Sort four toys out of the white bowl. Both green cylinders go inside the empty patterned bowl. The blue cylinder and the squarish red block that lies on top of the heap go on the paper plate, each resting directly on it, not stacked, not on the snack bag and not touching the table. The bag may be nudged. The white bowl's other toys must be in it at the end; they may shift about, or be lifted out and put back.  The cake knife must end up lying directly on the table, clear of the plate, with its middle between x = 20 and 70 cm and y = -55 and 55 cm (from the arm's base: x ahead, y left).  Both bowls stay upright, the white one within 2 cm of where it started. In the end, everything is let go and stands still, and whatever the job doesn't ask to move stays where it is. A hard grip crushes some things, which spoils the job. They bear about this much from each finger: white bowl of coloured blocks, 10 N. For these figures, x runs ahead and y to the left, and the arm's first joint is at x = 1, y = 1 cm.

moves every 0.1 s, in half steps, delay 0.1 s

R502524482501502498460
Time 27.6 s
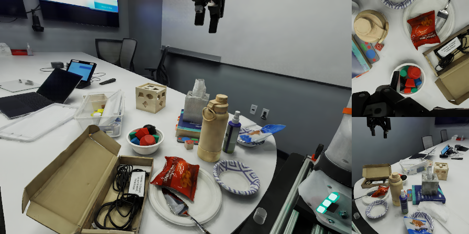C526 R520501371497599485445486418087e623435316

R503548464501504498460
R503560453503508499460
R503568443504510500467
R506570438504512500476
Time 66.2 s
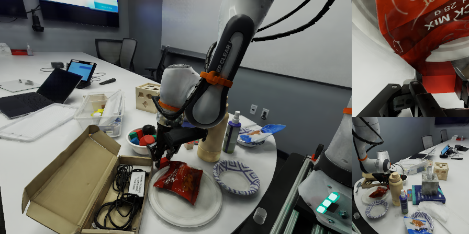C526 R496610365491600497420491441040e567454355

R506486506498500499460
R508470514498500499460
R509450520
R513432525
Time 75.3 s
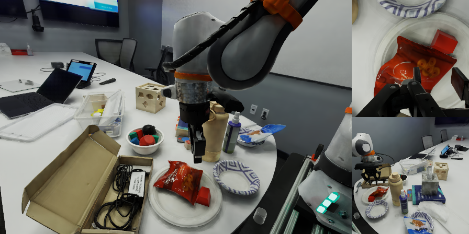C526 R521581344516599498508496400042e595436327

R446506561489464491500
R440506562489464491500
R438506565489462491500
R440504562492462490500
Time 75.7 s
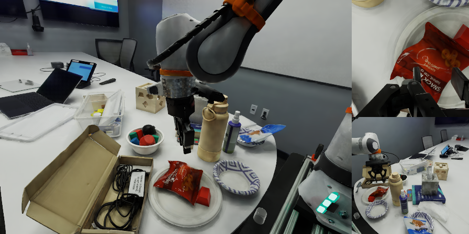C526 R512582356519598499527494404042e587439337

R438502565492462490500
R437502567492460490500
R440502562491464492500
R438502565491462492500
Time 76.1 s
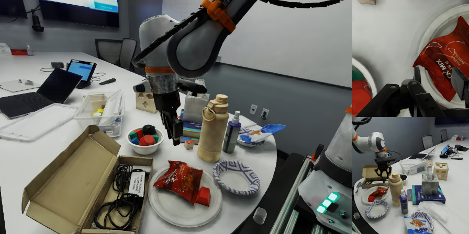C526 R504582364522598502542492409042e582443345

R437500567492460490500
R439500564494462491500
R437500564494462491500
R434500565492460490500
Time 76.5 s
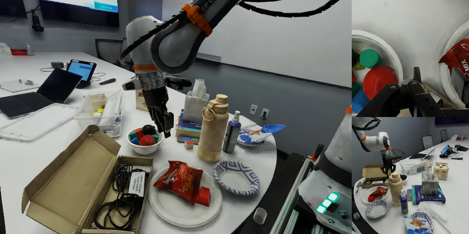C526 R496582375523597504557490418042e576448352

R437500560494462491500
R436514562493460493500
R441526557494460491500
R448530550494462491500
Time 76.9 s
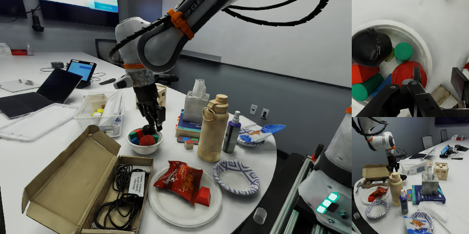C526 R488583385524597507570488430042e570454358

R464538532494470491500
R478540517494476494500
R490536505494482494500
R494528501496484495500
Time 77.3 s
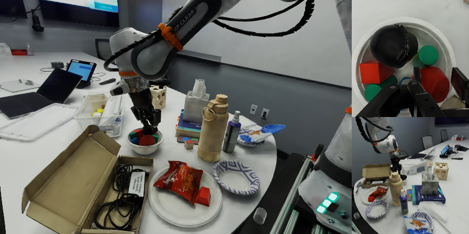C526 R484590390526596509578485440042e565461363

R493520500497486498500
R492514502498488499500
R490512501498488499500
R489512503497488501500
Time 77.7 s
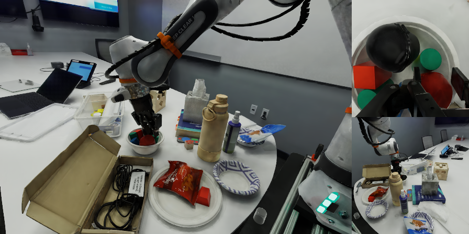C526 R485594390528596509580482443042e564463365

R487514502497488501500
R487512502498490503500
R487508502498492503500
R488502500498494503500
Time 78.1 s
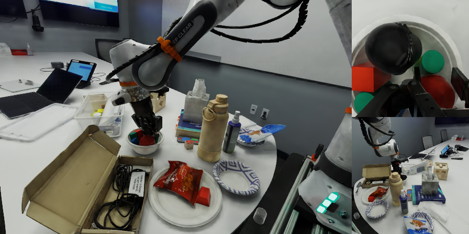C526 R485597391528596510582482445042e563464365

R488498500499494502500
R487496499499494502500
R487496499499494502500
R487496499499494502500
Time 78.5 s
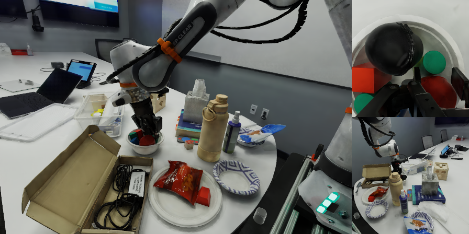C526 R485597391528596510582482445042e563465365

R488496500499494502500
R493498500
hold
hold
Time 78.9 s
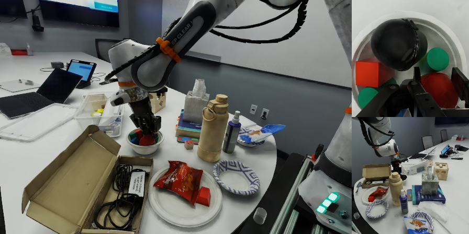C526 R484596391527596511583482448042e562465365

hold
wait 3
R503506499
R506512499498498503500
R507518500
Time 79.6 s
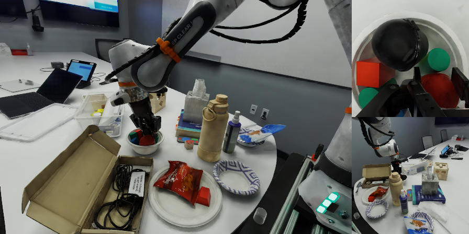C526 R484597391527596510584482448042e562465365

R512520500500496504500
R514522500
R515520498500496504500
R514516500
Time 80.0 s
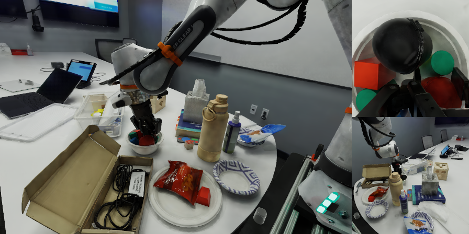C526 R484599391525596510585484449042e562465365

R513508501
R513502501
R511500502
R511498502
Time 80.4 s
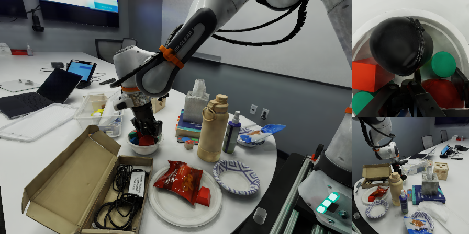C526 R484601391524597510585484450042e562466366

R511498502
R511498502
R508496498
R507494497
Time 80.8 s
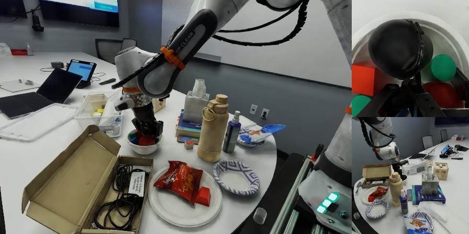C526 R485602391524597510585484450042e563465366

R504492498
R501492498
R501494498
R501496498
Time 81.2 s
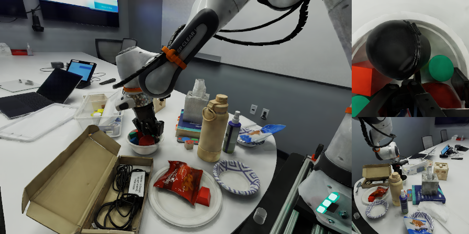C526 R485601391523597510586485451042e563465366

hold
hold
hold
hold
R500500500500502500460
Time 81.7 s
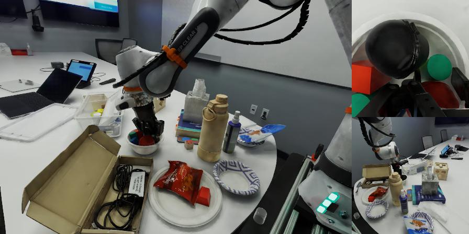C526 R486601391523597510586485451042e563465366

R501500498500502500460
R501500498500502500460
R501502498501500498469
R511486502501500498470
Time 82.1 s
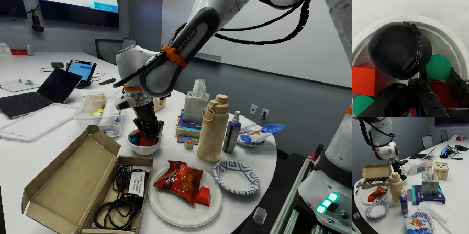C526 R486601391523597511586485450030e564464366

R519470507501500498470
R526442511
R528416515
R526394481499508502490
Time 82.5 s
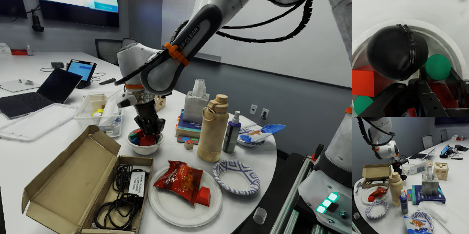C526 R487598392523597511585486450030e565462365

R522384445497514501490
R521390405496522502490
R520398381498530503490
R521432409499524502490
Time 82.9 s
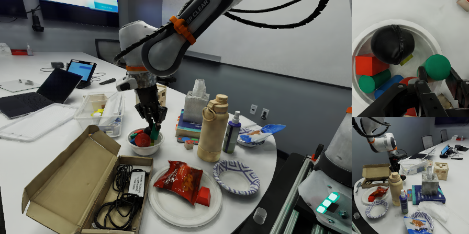C526 R488583386520598509581488443030e572454359

R521458447498514499490
R519482481499508497490
R513494494498506496490
R507498497497504498490
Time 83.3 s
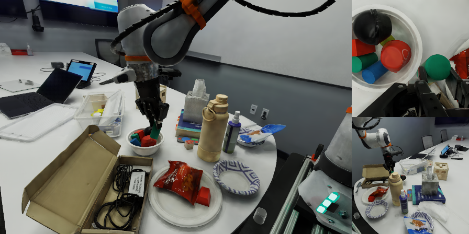C526 R490577377520598508577490438030e576448352

R504496498
R502494501
R502494501
R499494502
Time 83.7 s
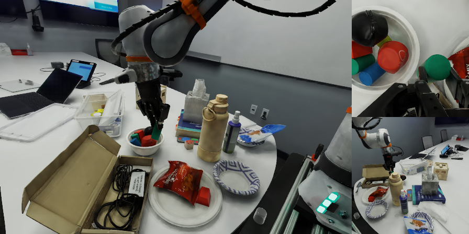C526 R490577376520598507576489436030e576448352

R497494501
R497494501
R497496501
hold
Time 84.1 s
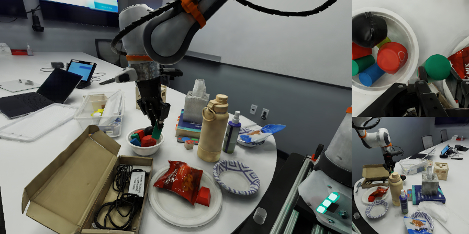C526 R491576377520598507576488436030e576448352

hold
hold
hold
hold
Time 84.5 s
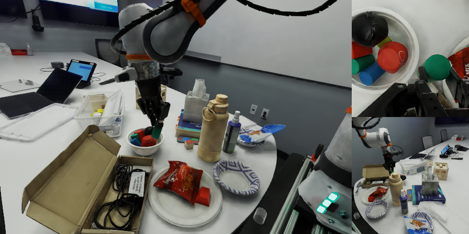C526 R490576377520598507577488437030e576447352

hold
R526504485505504496490
R551508471509510494490
R571508462511512493490
R587508455514516492490
R594504455519516493490
